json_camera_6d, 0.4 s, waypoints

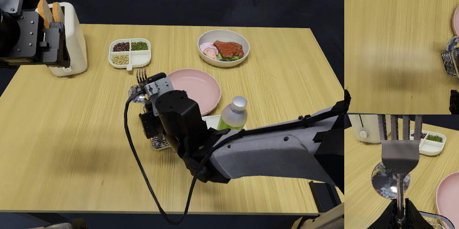R -58 -31 560, -48 -47 74, 86 -40 31, 10. L -230 -92 386, 0 16 99, 100 -2 0, 94. Camera 572, 0 -58 -81
{"right": {"position": [-0.058, -0.031, 0.560], "rotation": [-0.149, -0.792, -0.592, 0.863, -0.396, 0.312], "gripper": 0.010}, "left": {"position": [-0.230, -0.092, 0.386], "rotation": [-0.024, -0.986, 0.165, 1.000, -0.024, 0.001], "gripper": 0.094}}

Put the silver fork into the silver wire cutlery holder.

{"right": {"position": [-0.057, -0.022, 0.568], "rotation": [-0.153, -0.794, -0.588, 0.863, -0.397, 0.312], "gripper": 0.000}, "left": {"position": [-0.230, -0.092, 0.385], "rotation": [-0.025, -0.986, 0.165, 1.000, -0.025, 0.001], "gripper": 0.094}}
